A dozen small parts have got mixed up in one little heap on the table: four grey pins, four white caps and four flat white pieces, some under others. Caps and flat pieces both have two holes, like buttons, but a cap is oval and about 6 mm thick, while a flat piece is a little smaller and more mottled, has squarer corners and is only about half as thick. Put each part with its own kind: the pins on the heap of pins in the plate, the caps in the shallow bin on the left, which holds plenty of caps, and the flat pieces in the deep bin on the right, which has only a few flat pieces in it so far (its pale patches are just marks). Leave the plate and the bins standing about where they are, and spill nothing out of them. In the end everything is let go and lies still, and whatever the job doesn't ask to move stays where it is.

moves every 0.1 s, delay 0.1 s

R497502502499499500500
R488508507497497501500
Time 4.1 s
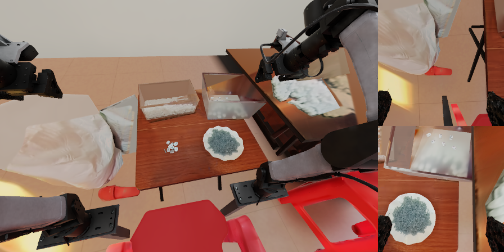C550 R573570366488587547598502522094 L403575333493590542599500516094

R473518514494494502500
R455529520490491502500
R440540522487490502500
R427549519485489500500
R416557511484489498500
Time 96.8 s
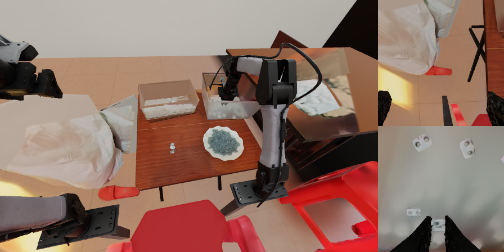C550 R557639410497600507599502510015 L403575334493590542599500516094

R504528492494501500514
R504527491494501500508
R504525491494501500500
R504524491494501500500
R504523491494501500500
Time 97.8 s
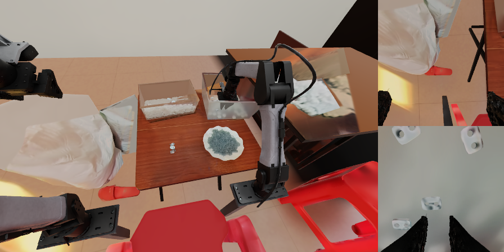C550 R559646409498600503600501509024 L403575334493590542599500516094

R499498500
R499498500
R499498500
R499498500
R499498500
R500498500
R500498500
R500498500
R499498500
R500498500
R499474500499500500500
R499450499498500500500
R494428495
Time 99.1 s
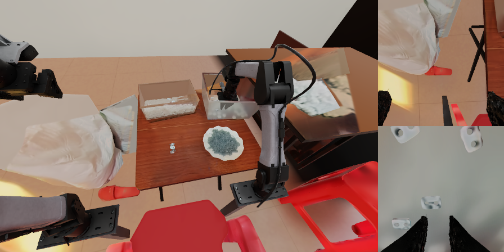C550 R558644409498600503600501509024 L403575334493590542599500516094

R489421487
R482425469499502501500
R475425460502505502500
R477441466503504502500
R475443467505506503500
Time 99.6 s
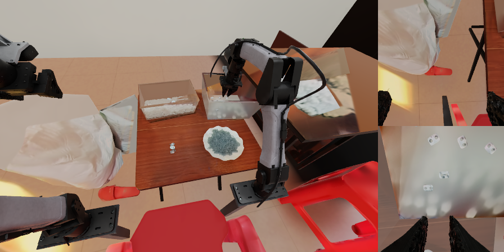C550 R552615405496600509600503505024 L403575334493590542599500516094

R474450465505508503500
R471461461503510504500
R467465460502510504500
R476475470501508503500
R478486472499509503500
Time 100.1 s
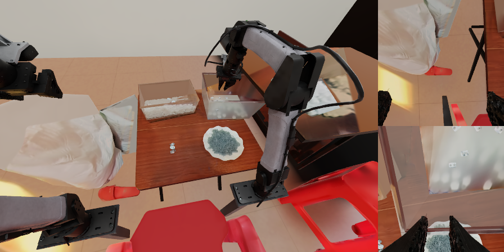C550 R541601394493599515600508497024 L403575334493590542599500516094

R476494469497510503500
R471496463496511503500
R466492463498511503500
R467493464497512503500
R469497465497513502500
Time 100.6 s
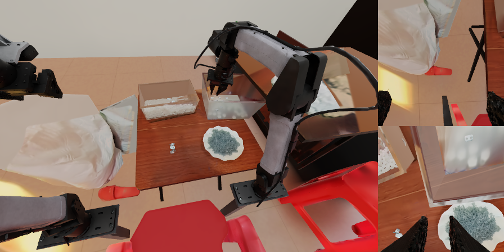C550 R531602382493599510599509485024 L403575334493590542599500516094

R472505466495513501500
R473511465493513499500
R474513468494513498488
R474514469494513498488
R474519470494513498494
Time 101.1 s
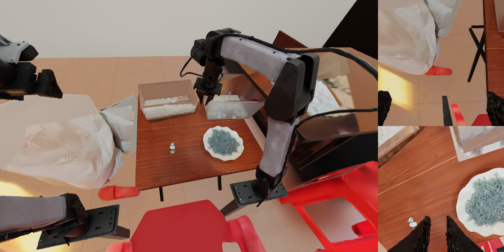C550 R520607369496600503596505472012 L403575334493590542599500516094

R473522471495514498500
R472524473497514498500
R470526473498513499500
R470527475499513500500
R470527475500513500500
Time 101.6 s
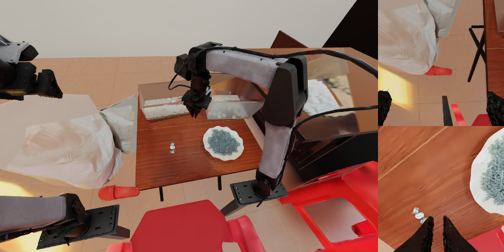C550 R510616357499600498591500459012 L403575334493590542599500516094

R469527476501514501500
R468527476501514501500
R468528476501514502500
R469529476501513502500
R470530476501511502500
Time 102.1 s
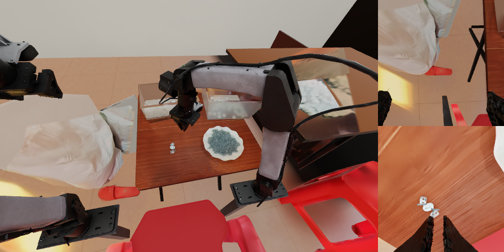C550 R499625346498600500584502446012 L403575334493590542599500516094

R471529477501509502500
R478523484501506502500
R483522488501504502500
R486522491501503502500
R488523490
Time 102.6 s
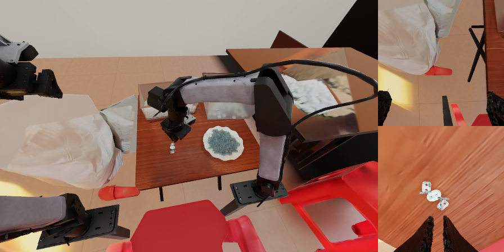C550 R492632340495600502580505440012 L403575334493590542599500516094

R489522490
R491517492
R493514494
R494513493
R495514492
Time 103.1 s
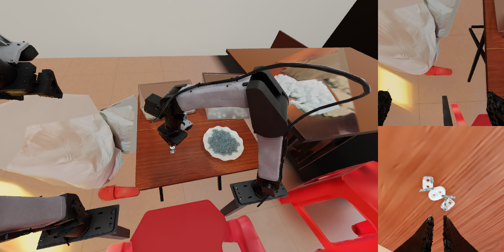C550 R489637337493600502579507439012 L403575334493590542599500516094

R495515491
R496514492
R498513493
R499513494
R500512495
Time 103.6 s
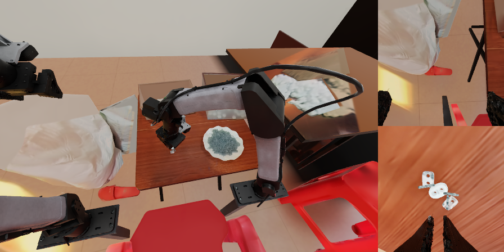C550 R488639336493600502579507439012 L403575334493590542599500516094

R500510495
R500509495
R501508495
R501508495
R501508495
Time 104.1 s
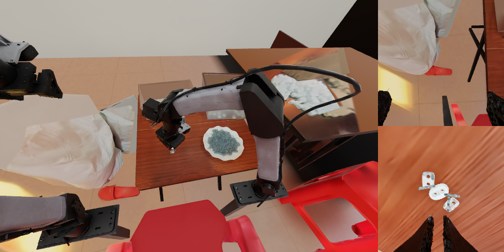C550 R487640336493600502579507439012 L403575334493590542599500516094

R501507495
R501504497
hold
hold
hold
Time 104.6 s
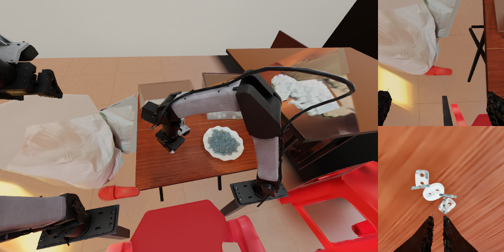C550 R488642335495600502580505440012 L403575334493590542599500516094

R501499503500493500520
R501499505500486500520
R502499507501479500511
R502499508501475500500
R502499510501474500500
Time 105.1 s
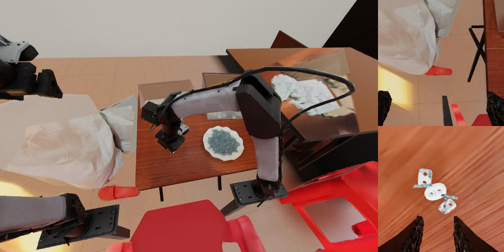C550 R487642335495600501586505449032 L403575334493590542599500516094

R503499512501473500500
R502499512501473500500
R501498512501472500500
R501497512501472500500
R500496512501472500500
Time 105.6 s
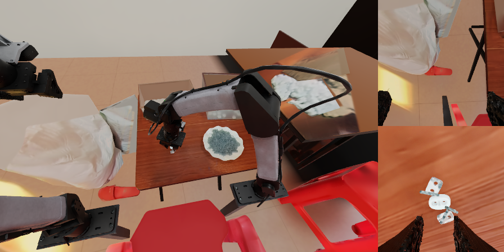C550 R489643337496600501597504476032 L403575334493590542599500516094

R499495513502472501500
R499494514502472501500
R498493512501479501500
R497493510501486502500
R496493508501492502500
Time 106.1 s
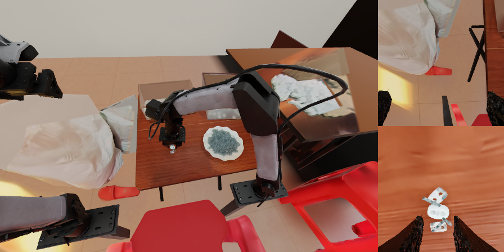C550 R490644339496600500600504505032 L403575334493590542599500516094

R496493507501495502500
R496493507501496502500
R496493507501497502500
R497493506
R498495504
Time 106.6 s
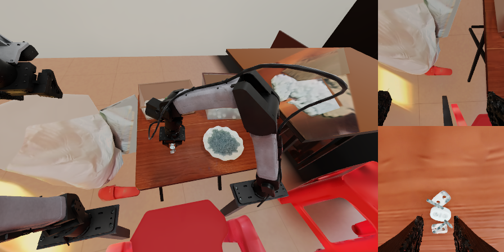C550 R489643340495600501599505509032 L403575334493590542599500516094

R500497501
R500498499
hold
hold
R502503499499500498500
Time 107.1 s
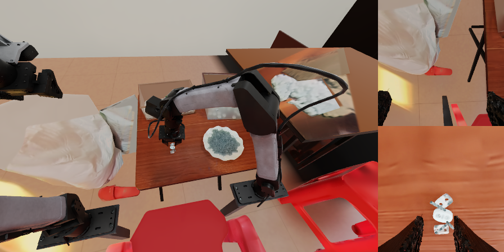C550 R488642341495600501599505510032 L403575334493590542599500516094

R503507498
R503511498498500497500
R505516497497500496500
R506518497497500495500
R506517497497500495500
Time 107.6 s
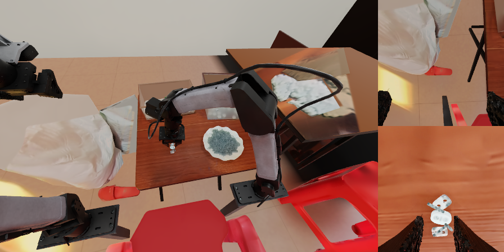C550 R489645340497600499599503510032 L403575334493590542599500516094

R505514498498500496500
R504511498498501497500
R503508499
R503508498
R503508498
R503508498
R504508498499500498495
R504508498499500498495
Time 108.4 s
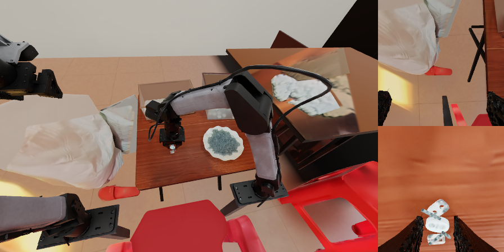C550 R490647340499600498599501510031 L403575334493590542599500516094

R503508498499500498494
R504508499499500498494
R503508499499500498494
R504508499499500498494
R504508499499500498494
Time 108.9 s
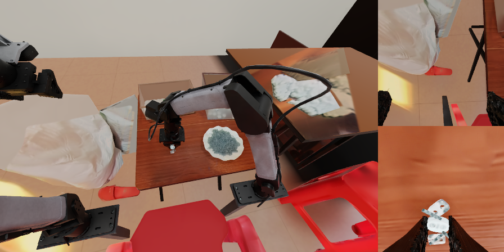C550 R490647340499600497599501510021 L403575334493590542599500516094

R504508498499500498494
R504508498500500498494
R504508499500500498495
R504508498499500498495
R503491499500500499507
R501475500501500500500
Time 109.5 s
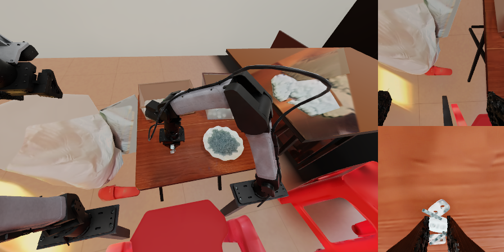C550 R489647340499600497599501510019 L403575334493590542599500516094

R501453500
R499433501
R499440501
R504455499
R508470497
